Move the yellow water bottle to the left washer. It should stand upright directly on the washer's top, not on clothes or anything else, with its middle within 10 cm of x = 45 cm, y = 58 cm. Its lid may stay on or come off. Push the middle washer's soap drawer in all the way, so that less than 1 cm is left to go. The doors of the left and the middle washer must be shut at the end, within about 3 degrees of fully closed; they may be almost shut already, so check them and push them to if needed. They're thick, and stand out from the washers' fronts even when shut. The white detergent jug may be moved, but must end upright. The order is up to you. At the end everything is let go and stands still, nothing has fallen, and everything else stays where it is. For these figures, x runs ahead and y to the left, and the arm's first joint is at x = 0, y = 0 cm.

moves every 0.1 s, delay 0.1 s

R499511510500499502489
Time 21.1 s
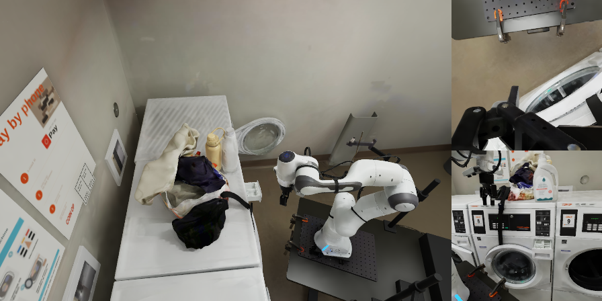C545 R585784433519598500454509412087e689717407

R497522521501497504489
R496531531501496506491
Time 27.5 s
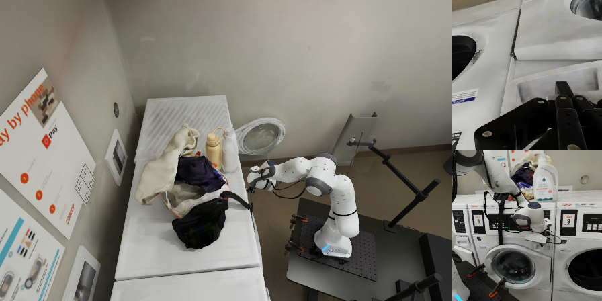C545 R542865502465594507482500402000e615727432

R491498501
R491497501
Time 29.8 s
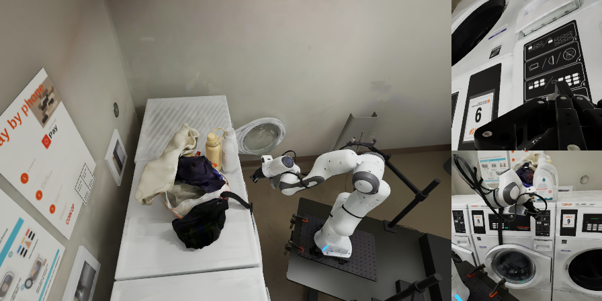C545 R542807491453581536448507415000e664711419

R519428474507513506500
R517429476507513506500
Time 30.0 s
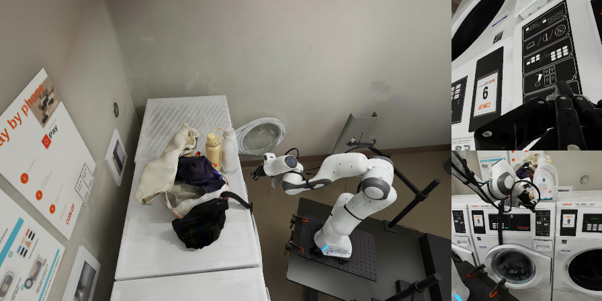C545 R542795487452578541442506419000e671712412

R513429479507514506500
R509429481508514506500
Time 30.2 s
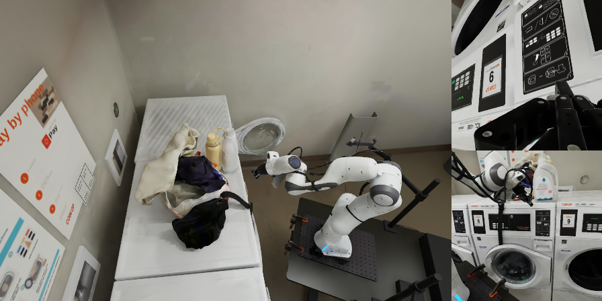C545 R542787485451575544438506422000e675713407

R505430483508514505500
R500431485508514505514
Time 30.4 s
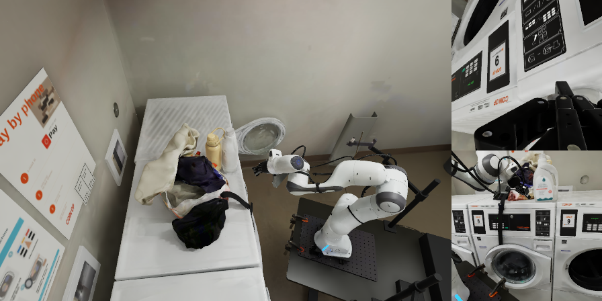C545 R542775481451572550432505427000e679714402

R496431487508514505512
R492432488508514505523
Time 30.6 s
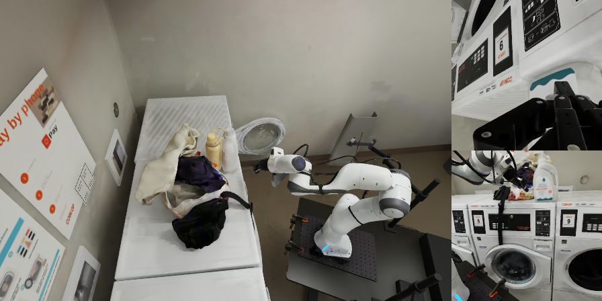C545 R541761477453567557426504433012e680716396

R488433489507514505513
R484434490507514505525
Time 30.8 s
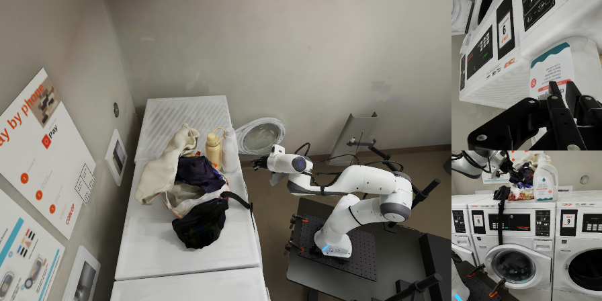C545 R539753475454564561422504437018e679716394

R481435491507514505516
R472438494507515505528
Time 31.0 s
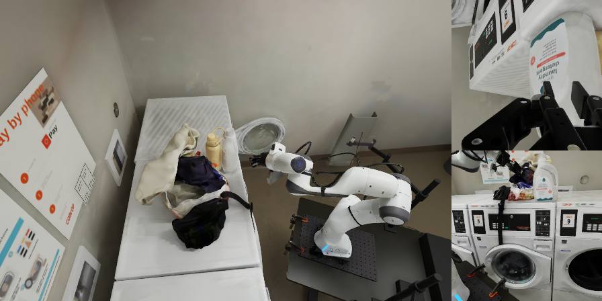C545 R537742473455560566418502443029e677717392

R464441498507515505521
R451449505506513504518
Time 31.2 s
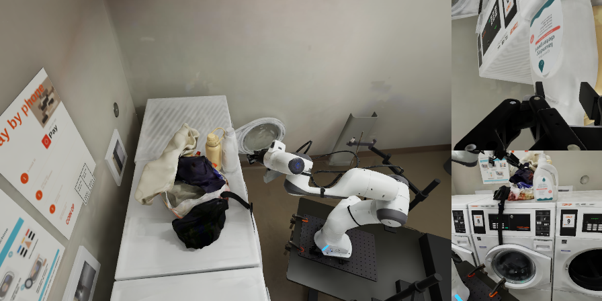C545 R533731470458556572414501449046e673717390

R442456511504511503508
R440470518502507502506
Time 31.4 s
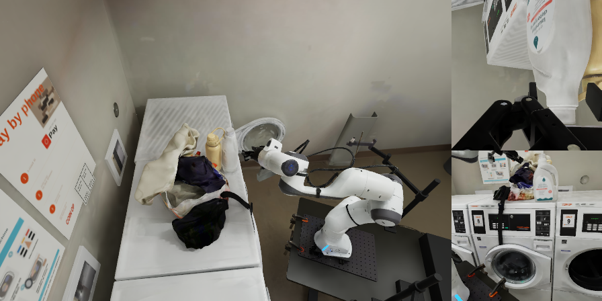C545 R526721469463550579410500457060e663715393

R441480521500505501500
R444488522e446494577
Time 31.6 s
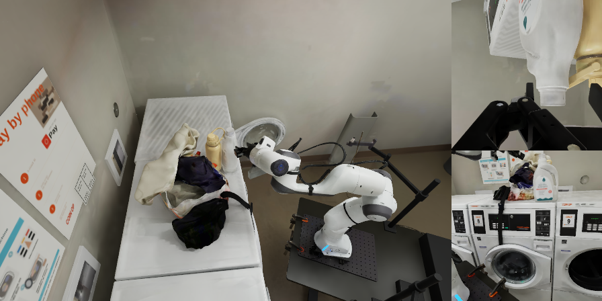C545 R518716472465547581408500461060e655713399

R458494516
R457499514497500499500
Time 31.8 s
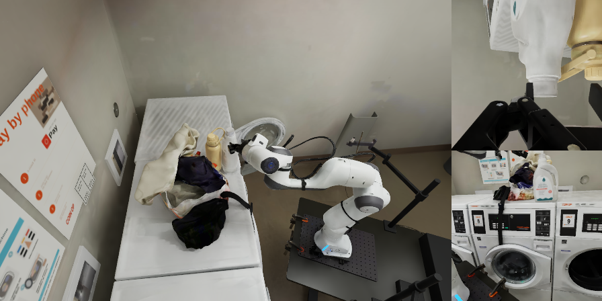C545 R511714475467546582407499463060e649713408

R455502512498499498500
R451504508498499498500
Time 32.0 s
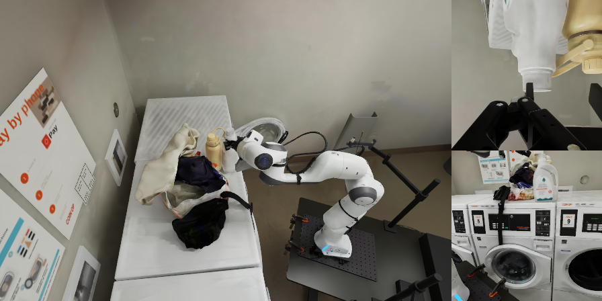C545 R507712479468545583406499465060e643713417

R457507504497498498500
R459509503496497497500
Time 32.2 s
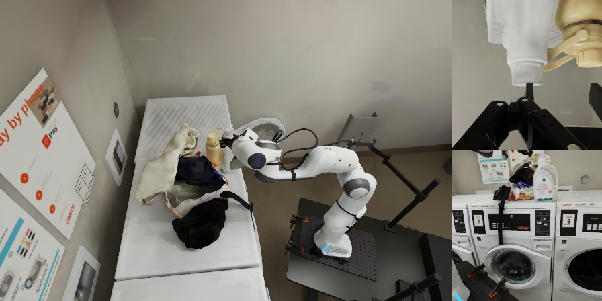C545 R501711481469544584406498466060e637715425

R464509502497497497500
R468506498498497497500
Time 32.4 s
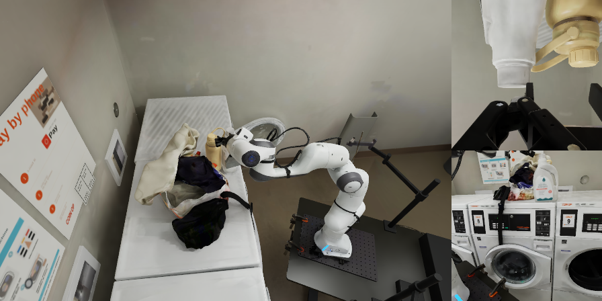C545 R497712483469545584406498466060e632718430

R472505496498497497500
R476504494499497496500
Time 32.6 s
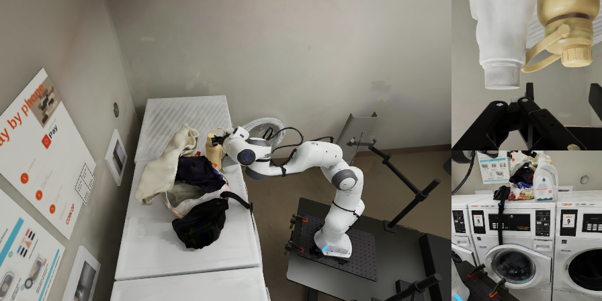C545 R494712484469546583406497467060e628719432

R480503493500497496500
R482502493500497495500
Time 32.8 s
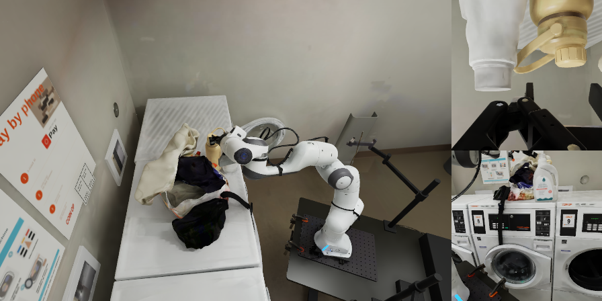C545 R491713485469546583406496468060e624722434

R484502493501497495500
R484501492501496495500
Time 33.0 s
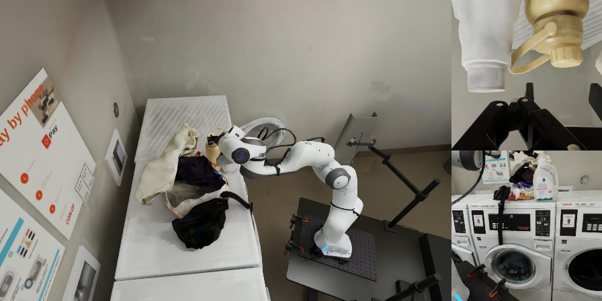C545 R489713485470546583405495468060e621723435

R484501492501496495500
R488501491501496494500
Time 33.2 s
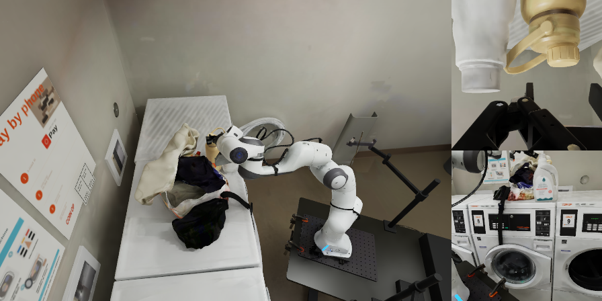C545 R488713486470546583405495469060e620724435

R491501490501496494500
R493500489502496494500
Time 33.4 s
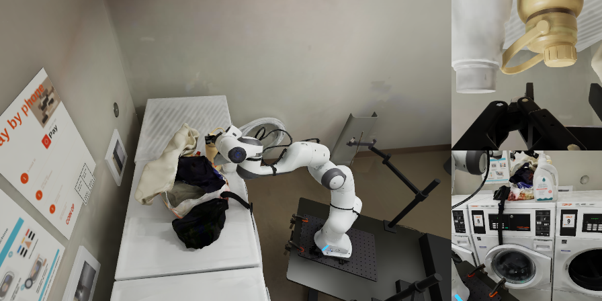C545 R486713486470547583405495469060e618726435

R494499489502495494500
R495499489502495494500
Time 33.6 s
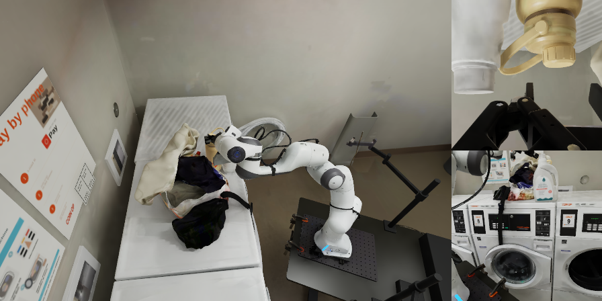C545 R486713486470547583405495469060e617726435

R496500489502495495500
R497500490502496496500
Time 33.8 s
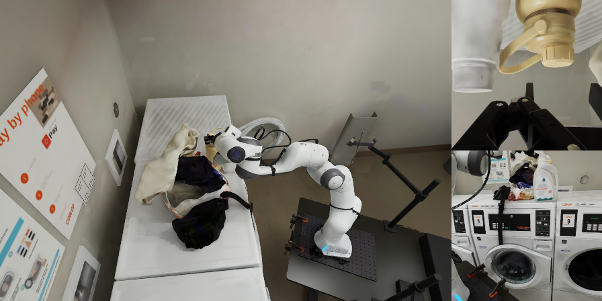C545 R486713485470547583405497467060e617726435

R498501493501498497500
R499501497
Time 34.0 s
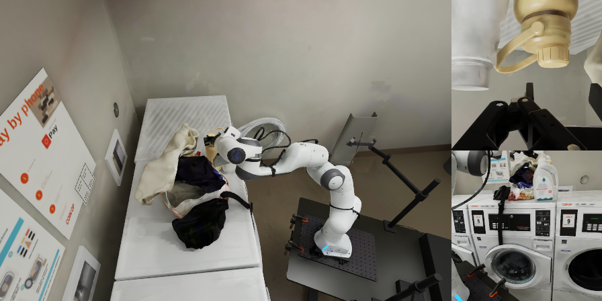C545 R485713484469547583406499466060e617726434

hold
hold
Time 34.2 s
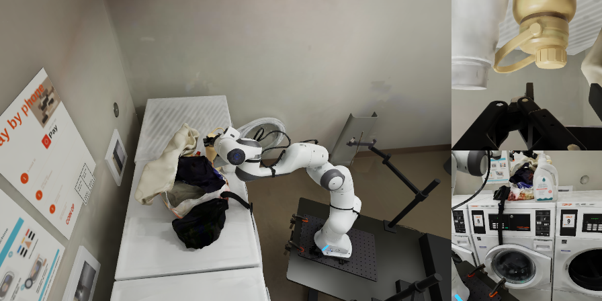C545 R485713483469547583406500465060e617726434

hold
hold
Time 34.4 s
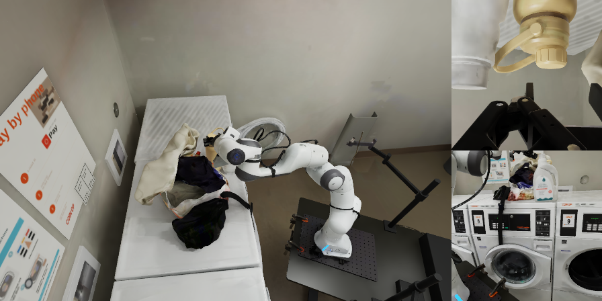C545 R485713483469547583406500465060e617726434

hold
hold
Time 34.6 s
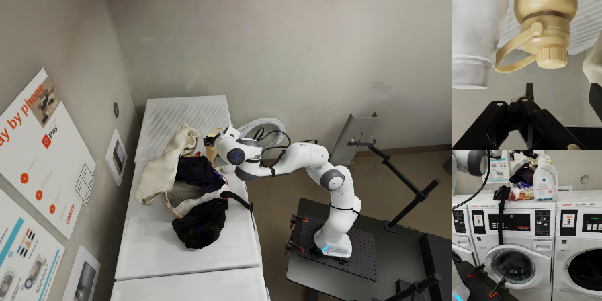C545 R485713484470547583406500465060e616726434

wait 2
R497509511501500501500
R495518522503500501500
R494519524503499502500
R491523527503499502500
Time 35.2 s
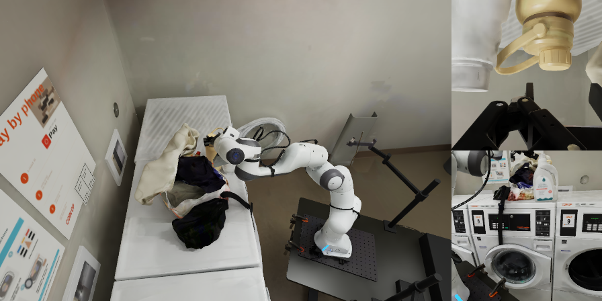C545 R485715486470547583406501466060e616727435

R491525527503499502500
R491523524503499502500
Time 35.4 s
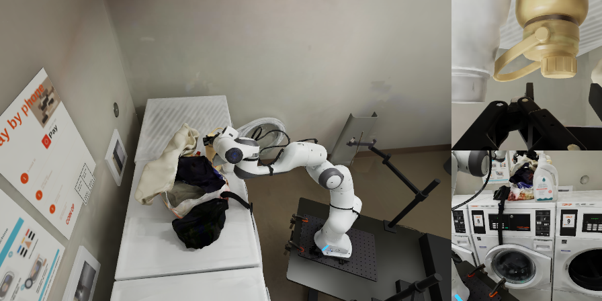C545 R484718490470546583406501466060e617727437

R491520521503499503500
R493514515503499503500
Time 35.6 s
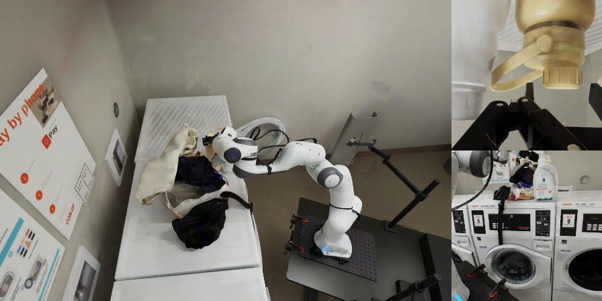C545 R482722495470546583406502466060e616728439

R495510511503499503500
R496506507502499503500
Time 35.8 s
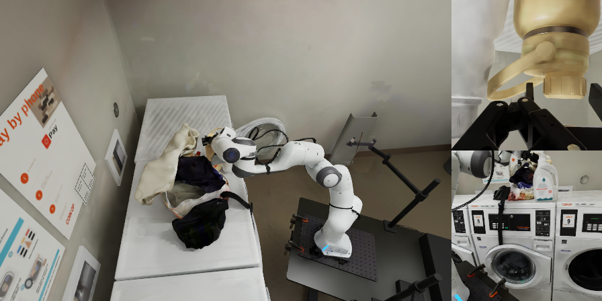C545 R481724496470546584406501466060e616728439

R497504505502499503500
R497502503502499502460
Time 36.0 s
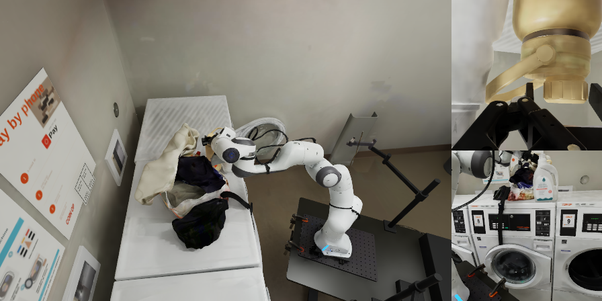C545 R481725497470546583406501466060e616728440

R498502503502499502460
R498501502503499502460
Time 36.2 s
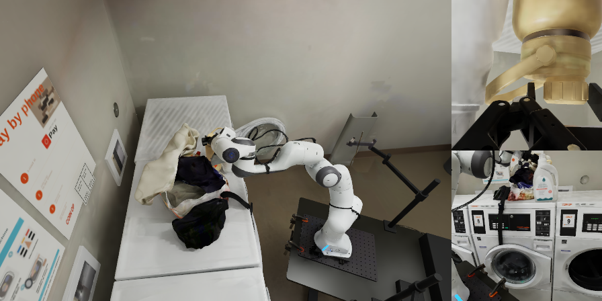C545 R481725497470546583406501466047e616729440

R498501502503499502460
R498502503502499502460
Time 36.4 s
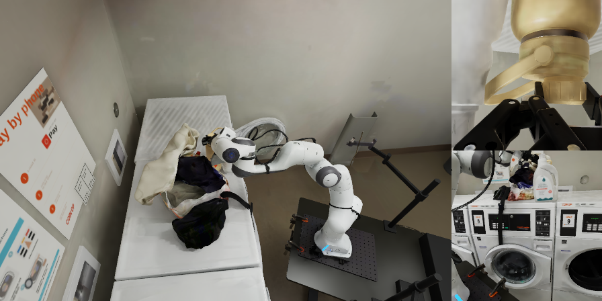C545 R481725497470546584406501465043e616729440

R499501503502500502460
R500501503501500502460
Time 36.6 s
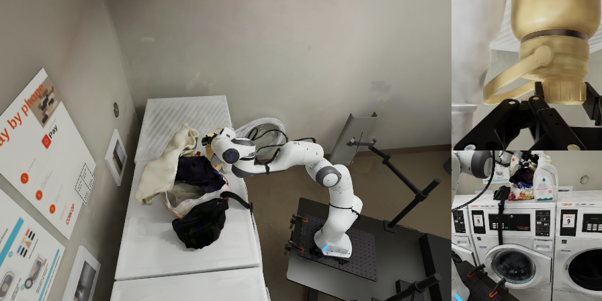C545 R480725497469545584406501465043e616729440

R501502501
hold
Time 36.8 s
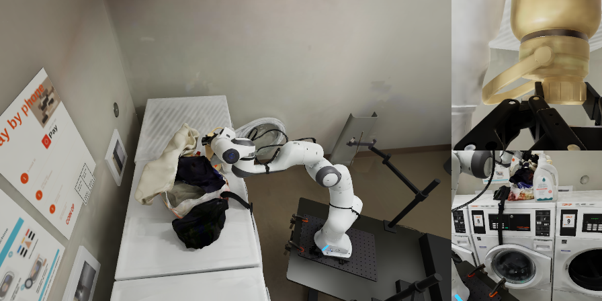C545 R480725498469544584406501465043e616728440

hold
R501502499
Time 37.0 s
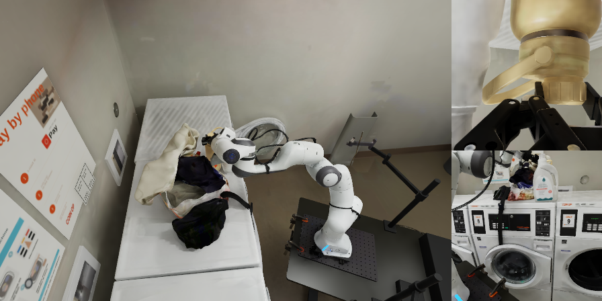C545 R481725498469544584406501465042e617728440

R499499499
R497495499
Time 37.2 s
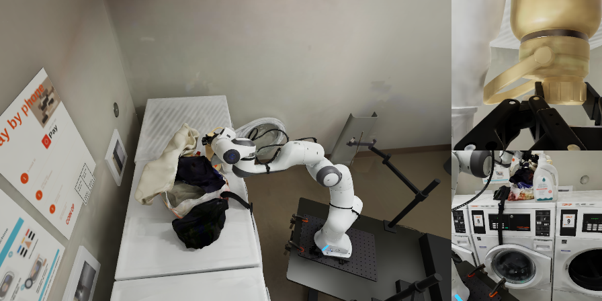C545 R481725498469544584406500465042e617728440

R495485498
R494474498
R487458512500493500490
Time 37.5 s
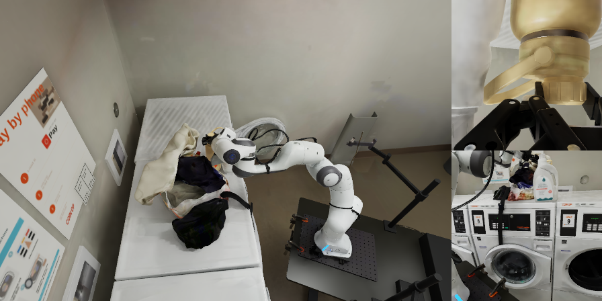C545 R480725498469544584406500465042e616728440

R482442525500487500490
R485433524501480500490
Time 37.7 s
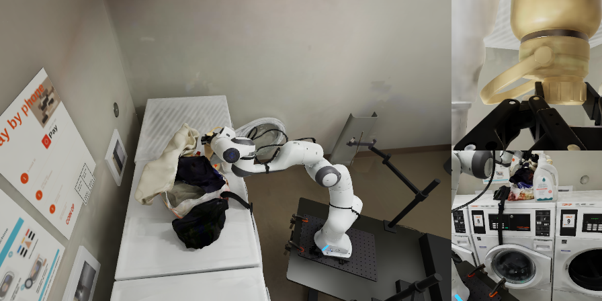C545 R479722498466544583407499463042e615729441

R490433517500476500490
R496438501500474499490
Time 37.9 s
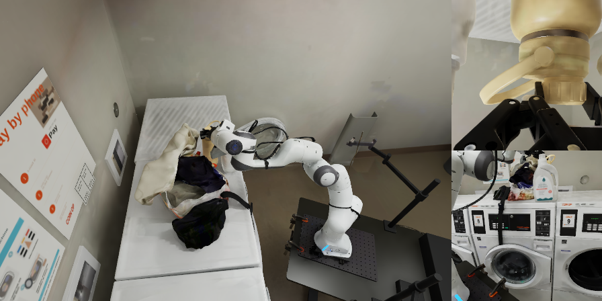C545 R475713503456543579412499452042e615730443

R501440488500473499490
R504439480501472499490
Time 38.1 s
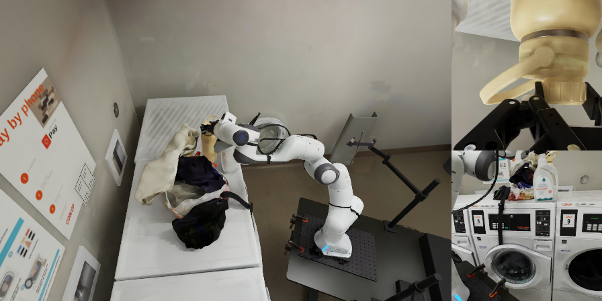C545 R475709503449544574417499444042e617730445

R507438476502472499490
R510438474503473500490
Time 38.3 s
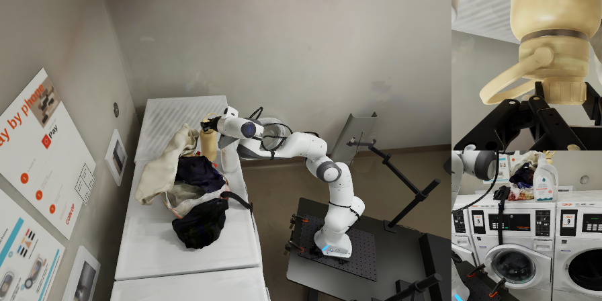C545 R474702499437546563428498430042e620729447

R512439475503473500490e514491499
R513441474503473500490
